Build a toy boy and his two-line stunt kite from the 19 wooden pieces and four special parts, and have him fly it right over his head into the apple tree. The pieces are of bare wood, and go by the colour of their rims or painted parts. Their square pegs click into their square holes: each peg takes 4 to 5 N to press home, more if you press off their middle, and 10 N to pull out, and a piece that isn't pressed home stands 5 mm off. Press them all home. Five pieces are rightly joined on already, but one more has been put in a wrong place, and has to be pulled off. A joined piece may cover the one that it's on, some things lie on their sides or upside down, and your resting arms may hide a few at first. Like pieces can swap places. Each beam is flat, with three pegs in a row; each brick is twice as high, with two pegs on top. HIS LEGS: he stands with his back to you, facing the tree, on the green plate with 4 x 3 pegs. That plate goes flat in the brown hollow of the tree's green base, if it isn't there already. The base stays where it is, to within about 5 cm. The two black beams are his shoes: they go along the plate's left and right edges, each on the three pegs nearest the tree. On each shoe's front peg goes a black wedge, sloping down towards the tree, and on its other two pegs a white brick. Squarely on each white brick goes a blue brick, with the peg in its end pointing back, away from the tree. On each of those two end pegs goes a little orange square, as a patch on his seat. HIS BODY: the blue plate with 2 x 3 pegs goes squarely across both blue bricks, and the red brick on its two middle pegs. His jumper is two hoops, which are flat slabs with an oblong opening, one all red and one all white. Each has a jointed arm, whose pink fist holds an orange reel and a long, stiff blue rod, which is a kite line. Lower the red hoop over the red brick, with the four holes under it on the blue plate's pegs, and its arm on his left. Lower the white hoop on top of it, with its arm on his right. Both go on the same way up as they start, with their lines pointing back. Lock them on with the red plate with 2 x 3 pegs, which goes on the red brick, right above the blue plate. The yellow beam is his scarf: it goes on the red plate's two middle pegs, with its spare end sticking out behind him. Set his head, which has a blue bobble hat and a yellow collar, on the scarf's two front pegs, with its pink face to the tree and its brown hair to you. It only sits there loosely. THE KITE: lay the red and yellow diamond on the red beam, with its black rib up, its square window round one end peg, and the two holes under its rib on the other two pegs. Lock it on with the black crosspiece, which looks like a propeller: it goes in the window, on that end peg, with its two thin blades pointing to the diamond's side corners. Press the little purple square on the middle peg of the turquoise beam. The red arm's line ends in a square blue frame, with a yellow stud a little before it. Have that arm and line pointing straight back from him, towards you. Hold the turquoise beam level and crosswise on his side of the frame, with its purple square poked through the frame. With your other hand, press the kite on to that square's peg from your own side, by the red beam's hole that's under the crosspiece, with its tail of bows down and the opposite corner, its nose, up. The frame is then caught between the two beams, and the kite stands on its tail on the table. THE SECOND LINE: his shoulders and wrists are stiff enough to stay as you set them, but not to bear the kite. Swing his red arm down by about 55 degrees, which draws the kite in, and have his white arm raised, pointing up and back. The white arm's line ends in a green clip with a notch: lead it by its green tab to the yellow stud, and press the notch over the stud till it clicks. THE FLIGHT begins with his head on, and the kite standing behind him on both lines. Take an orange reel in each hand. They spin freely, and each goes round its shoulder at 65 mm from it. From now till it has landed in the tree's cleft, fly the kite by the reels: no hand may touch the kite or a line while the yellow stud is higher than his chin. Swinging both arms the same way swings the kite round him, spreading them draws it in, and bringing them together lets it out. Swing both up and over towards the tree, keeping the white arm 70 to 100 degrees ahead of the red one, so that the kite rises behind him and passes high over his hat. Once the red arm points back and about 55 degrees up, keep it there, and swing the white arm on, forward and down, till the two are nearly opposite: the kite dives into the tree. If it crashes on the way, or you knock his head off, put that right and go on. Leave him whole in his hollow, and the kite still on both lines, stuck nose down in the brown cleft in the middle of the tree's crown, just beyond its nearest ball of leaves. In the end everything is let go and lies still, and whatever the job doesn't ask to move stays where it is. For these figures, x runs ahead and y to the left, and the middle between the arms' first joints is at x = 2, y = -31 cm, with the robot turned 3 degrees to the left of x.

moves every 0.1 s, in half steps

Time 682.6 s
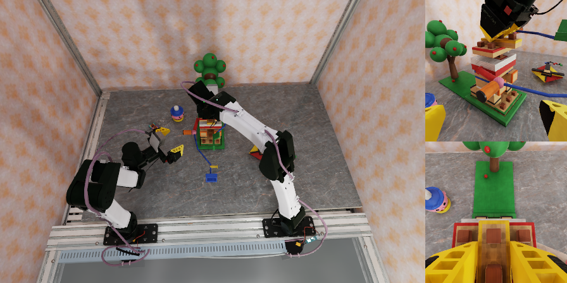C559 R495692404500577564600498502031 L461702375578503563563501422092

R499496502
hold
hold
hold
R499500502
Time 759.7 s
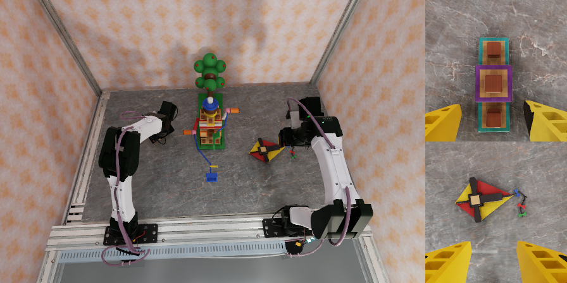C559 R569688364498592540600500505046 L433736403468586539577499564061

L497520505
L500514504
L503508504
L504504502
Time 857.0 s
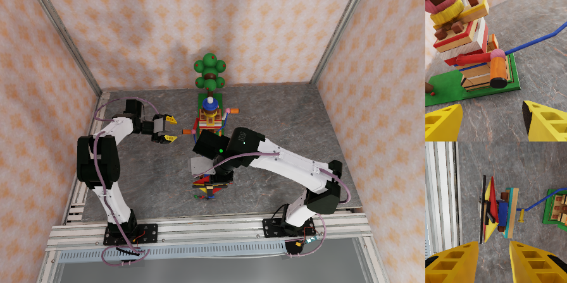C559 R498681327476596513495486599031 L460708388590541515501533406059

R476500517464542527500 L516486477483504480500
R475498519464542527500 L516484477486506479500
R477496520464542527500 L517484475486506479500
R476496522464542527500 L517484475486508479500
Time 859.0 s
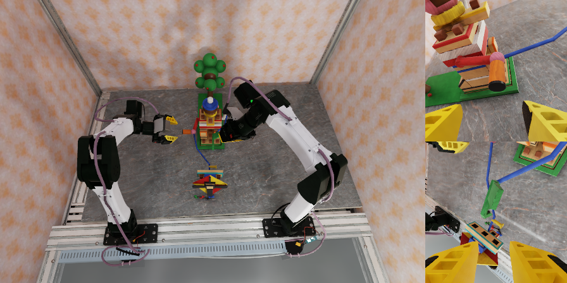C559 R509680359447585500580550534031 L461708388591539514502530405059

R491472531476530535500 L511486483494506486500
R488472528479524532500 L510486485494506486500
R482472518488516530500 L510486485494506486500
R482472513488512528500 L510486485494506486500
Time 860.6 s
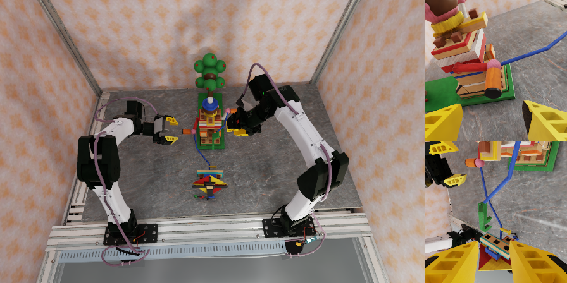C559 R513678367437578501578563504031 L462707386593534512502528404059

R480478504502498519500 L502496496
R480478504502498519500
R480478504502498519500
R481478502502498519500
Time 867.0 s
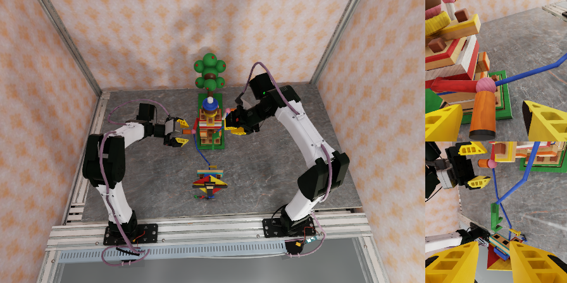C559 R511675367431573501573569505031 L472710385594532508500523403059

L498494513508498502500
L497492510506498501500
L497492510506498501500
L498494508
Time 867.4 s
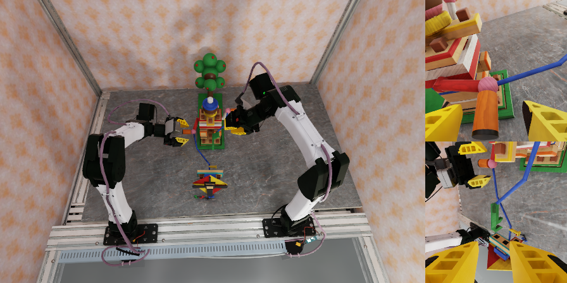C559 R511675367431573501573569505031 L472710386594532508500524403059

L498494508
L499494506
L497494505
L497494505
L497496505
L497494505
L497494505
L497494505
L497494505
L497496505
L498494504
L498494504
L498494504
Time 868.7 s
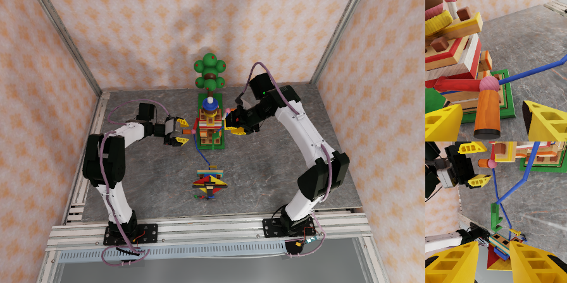C559 R511675367431573501573569505031 L472710386594533509501525403059

L498494504
L498494504
L498494504
L498494504
L498494504
L498494504
L501494503
L501494503
L501494503
L499494502
L499494502
L499494502
L499494502
L502494501
L502494501502500501495
L501494503502500501495
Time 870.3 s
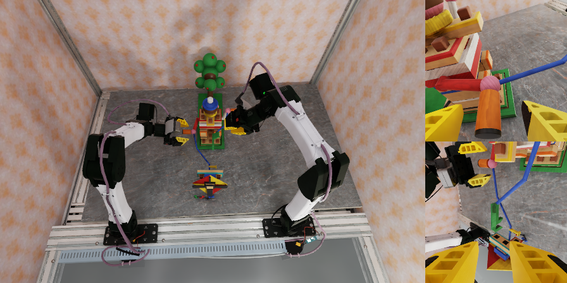C559 R511675367431573501573569505031 L472710386594533509501525403057

L499494502500500500490
L499494502501500498490
L500494500500500500490
L500494500500500500490
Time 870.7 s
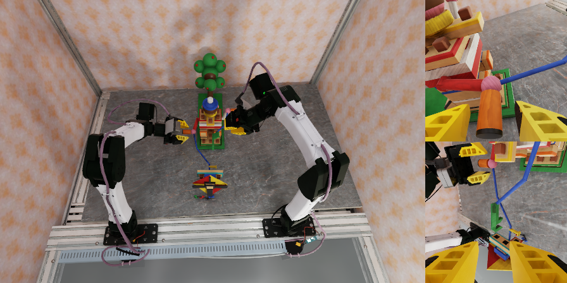C559 R511675367431573501573569505031 L472710387594533509501526403042

L500494500500500500490
L500494500500500500490
L500494500500500500490
L500496500500500500490
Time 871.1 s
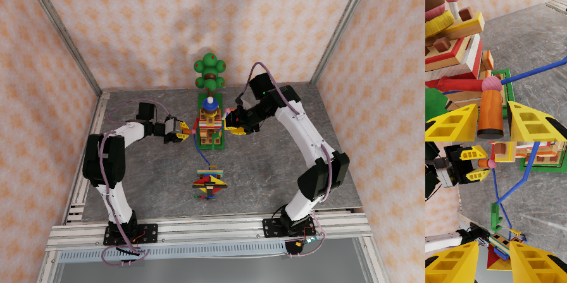C559 R511675367431573501573569505031 L472710387594533510501526403027

L501496498500500500490
L501498498500500500490
L499498497500500500490
L499498497500500500490
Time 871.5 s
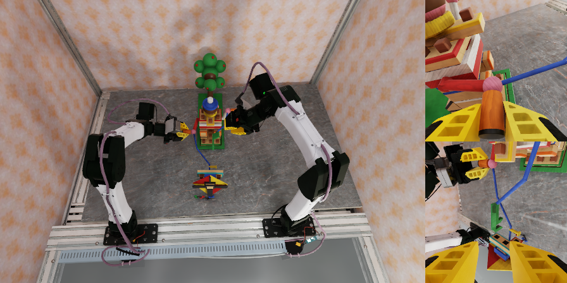C559 R511675367431573501573569505031 L472710387594533510501526403019

L499498497500500500495
L499498497500500500495
L499498497500500500495
L499498497500500500505
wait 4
L499510497
L500522496503500499500
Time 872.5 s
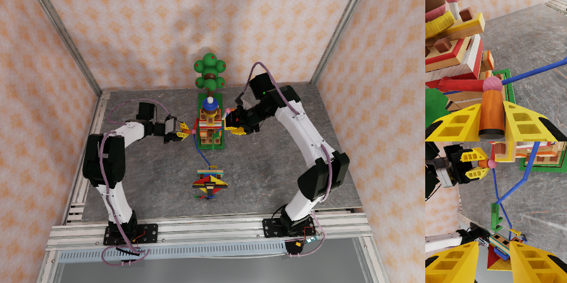C559 R511675367431573501573569505031 L472710387594533510501526403019

L501528498
L501534498
L500538500
L499544502
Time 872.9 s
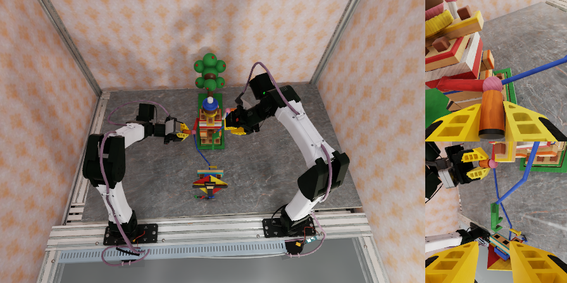C559 R511675367431573501573569505031 L472710387594532510501529404019

L501542512
L502542519500500500500
L503546521
L501542525
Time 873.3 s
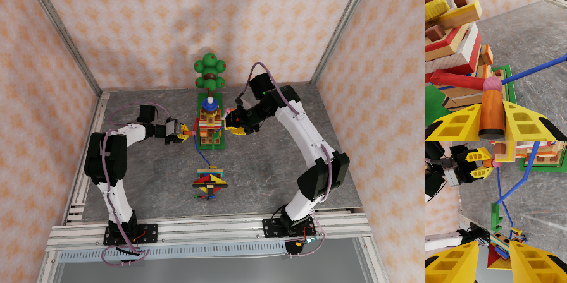C559 R511675367431573501573569505031 L472714387594533510501527404019

L499538529
L496536531
L496532534505500498500
L498530535507500499500
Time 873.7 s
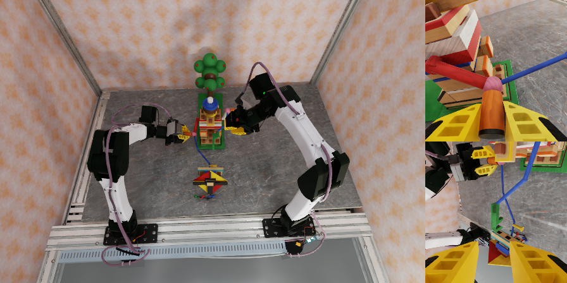C559 R511675367431573501573569505031 L472718389594533509501525403019

L498522530510500498500
L498518530512500499500
L497518532512500499500
L496518534510500498500
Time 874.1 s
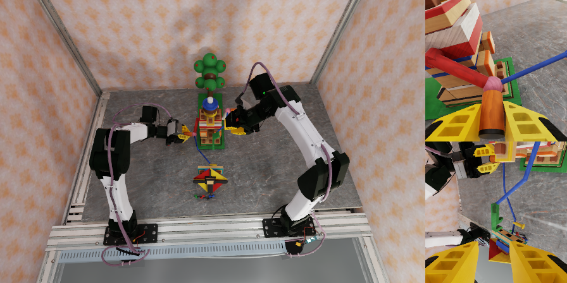C559 R511675367431573501573569505031 L472720390594533509501524403019

L498516530512500499500
L498510526512500499500
L500510518507500499500
L503512513504502500500
L503512513
L503512513
L503512513
L503512513
L502512514
L502512514
L502512514
L503512513
L502512514
L502512514
L502512514
L502512514
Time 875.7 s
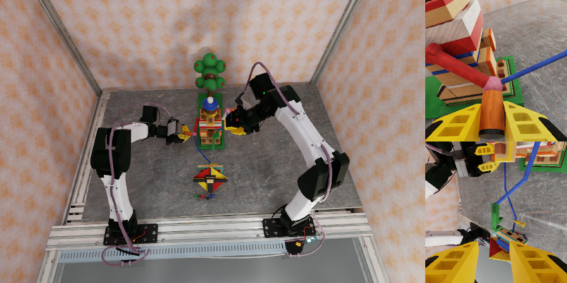C559 R511675367431573501573569505031 L472721391594533509501524403019

L502512514
L501510512
L500508509
L500508509
L503508508
L503508508
L503506508
L500508509
L500508509
L500506509
L503508508
L503506508
R492504498 L503508508
R486508497504500502500 L500508509
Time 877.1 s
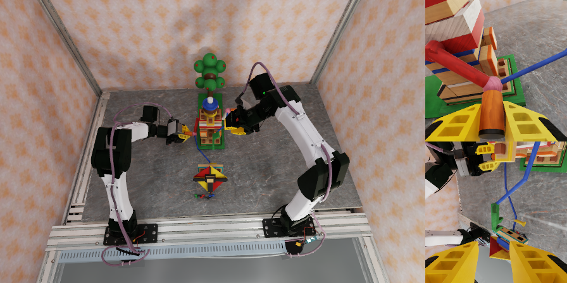C559 R510676367431573501573569504031 L472721392594533509501524403019

R486508497 L500508509
R485510499 L500506509
R482506500 L503508508
R480508499503500499500 L503506508
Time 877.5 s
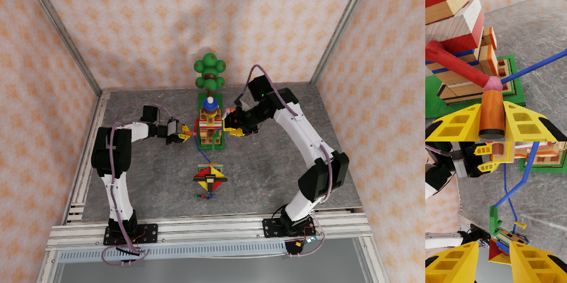C559 R509678367431572501572569503031 L472721392594533509501524403019

R482512500 L503508508
R483514503 L500508509
R487516503 L500506509
R490510502 L500508509
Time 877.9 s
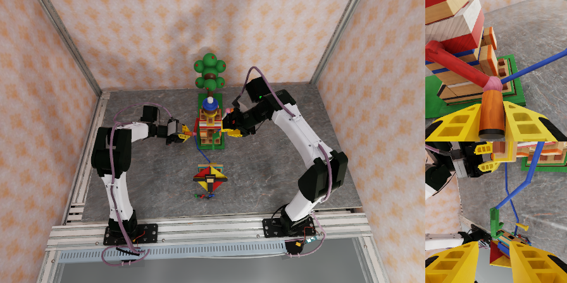C559 R508679367430572501572570503031 L472721392594533509501524403019

R492508503 L503508508
R493506501 L503506508
R493506501 L503506508
R494506499 L500508509
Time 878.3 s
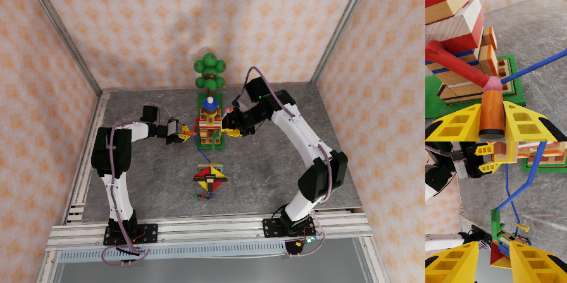C559 R507679367430571501571570503031 L472721392594533509501524403019

R496508500 L500508509
R496508500 L500508509
R496508500 L500506509
R496508500 L503506508
R496506500 L503506508
R496506500 L503508508
L500508509
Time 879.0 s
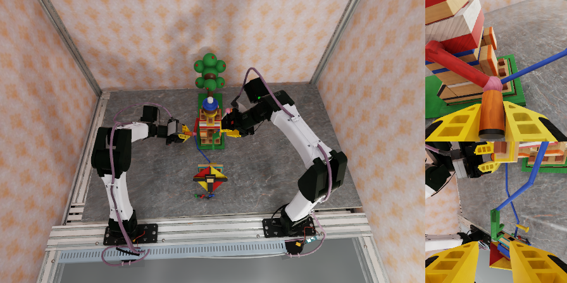C559 R507679367431572502572569504031 L472721392594533509500524403019

L500508509
L500506509
L503506508
L503506508
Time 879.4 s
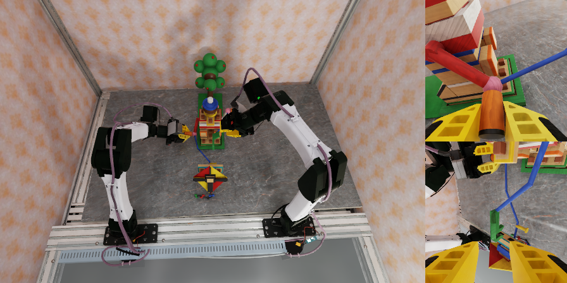C559 R507680367431572502572569504031 L472721392594533509500524403019

L501508507
L500506509
L500506509
R494506499 L503506508
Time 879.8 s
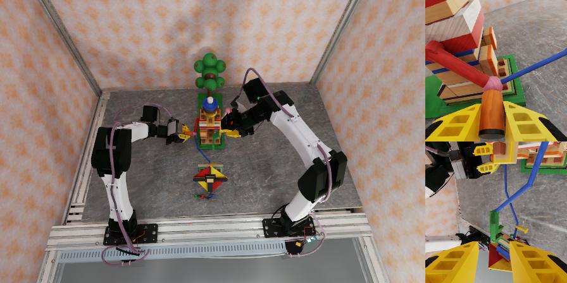C559 R507680367431573502573569504031 L472721392594533509500524403019

R487512500 L503506508
R482518500 L503508508
R480518504 L500506509
R481516506 L500506509
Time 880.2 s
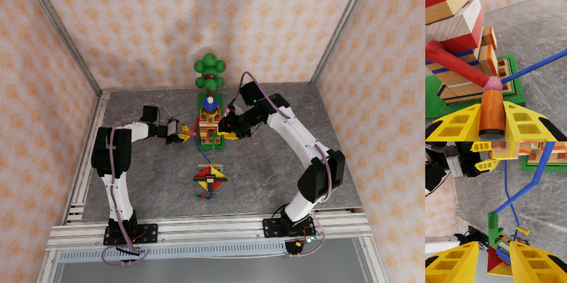C559 R504683367432573501573568504031 L472721392594533509500524403019

R483514507503502499500 L500506509
R483512507 L501506507
R485514508 L503506508
R485514508 L503508508
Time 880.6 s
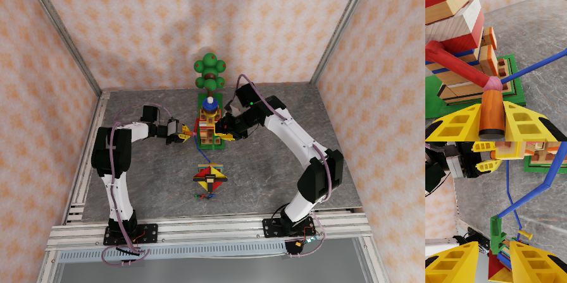C559 R502684367432573502573568505031 L472721392594533509500524403019

R487518509500504500500 L500506509
R489516508 L500508509
R494512508 L500506509
R496506507 L503506508
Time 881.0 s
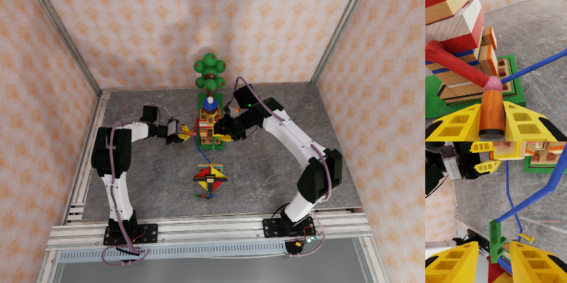C559 R500686367432573503573568504031 L472721392594533509500524403019

R496504507 L503506508
R497506505 L503506508
R498504504 L500508509
R498504504 L500506509
R498504504 L500506509
R498504504 L503506508
R498504504 L503506508
R498504504 L500508509
R498504504 L500508509
R498504504 L500506509
R498504504 L503508508
R498504504 L503506508
R498504504 L503506508
R499504502 L500506509
R499504502 L500506509
R499504502498500499495 L501508507
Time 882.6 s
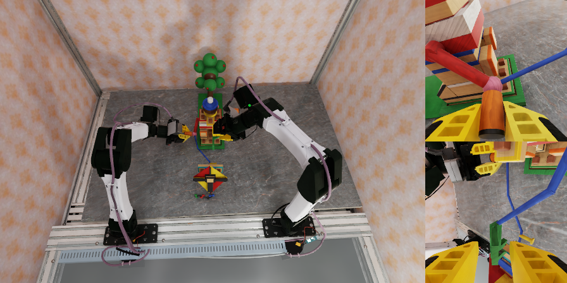C559 R500686367432573504573568504030 L472721392594533509500524403019

R499504502498500499495 L503506508
R499504502498500499495 L503506508
R499504502498500499495 L500506509
R499504502498500499495 L500506509
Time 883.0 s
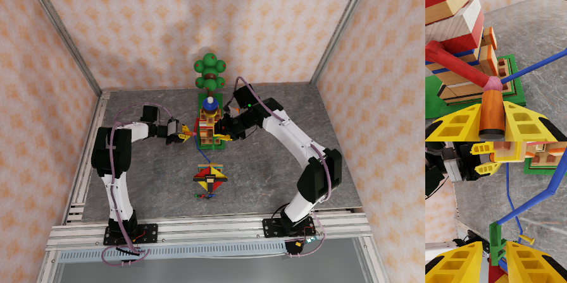C559 R500686367432573503573568504022 L472721392594533509500524403019

R499504502498500499495 L500506509
R499500502500500500495 L503506508
R500498500500500500495 L503506508
R500496500500500500495 L503506508
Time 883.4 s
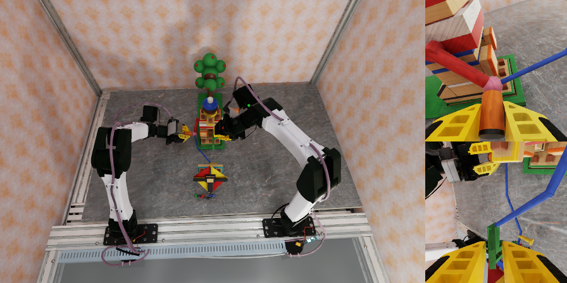C559 R500687367432573503573568503015 L472721392594533509500524403019

R500496500500500500495 L500506509
R500496500500500500495 L500506509
R500496500500500500495 L500506509
R500496500500500500495 L501506507
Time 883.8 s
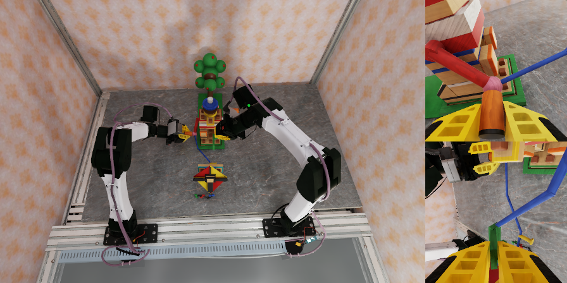C559 R500687367432573503573568503007 L472721392594533509500524403019

R500496500500500500495 L501506507
R500496500500500500495 L501506507
L501506507
L501506507
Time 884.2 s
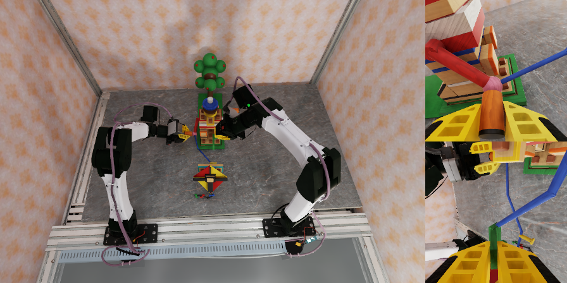C559 R500687368432573503573568503006 L472722392594533509500524403019

R502498501500500500508 L502504505
hold
hold
hold
hold
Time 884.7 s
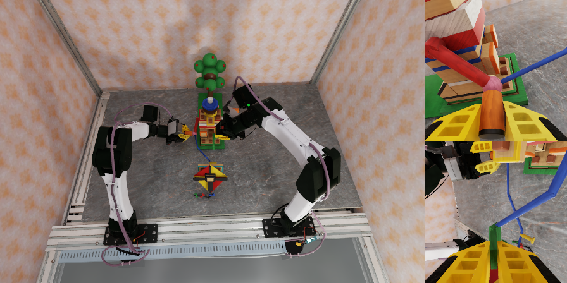C559 R500687368432573503573568503006 L472722393594533509500525403019

R502496492507502504500
R502494483514504507500
R502502479519504507500
R502506474521504506500
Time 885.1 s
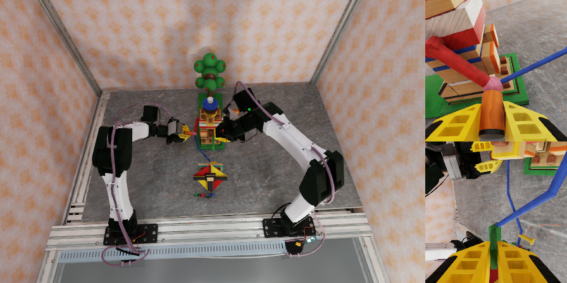C559 R500688366431572506573569506006 L472722393594533509500525403019

R501508476522504504500
R501508480522504504500
R502510483522504504500
R502510483522504504500
